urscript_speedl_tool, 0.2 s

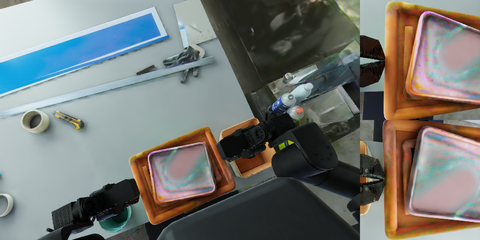R 149 773 108, -31 94 -12, -37 -1 93, 1. L -140 774 -13, 37 91 17, 39 1 -92, 2. Camera 986, 0 96 28, 100 0 0

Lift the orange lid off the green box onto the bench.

speedl(in_tool([0.000, 0.000, 0.000, 0.00, 0.00, 0.00]), a=5) # right
rq_move(252) # right
speedl(in_tool([0.000, 0.003, 0.002, 0.00, 0.00, 0.00]), a=5) # left
rq_move(252) # left
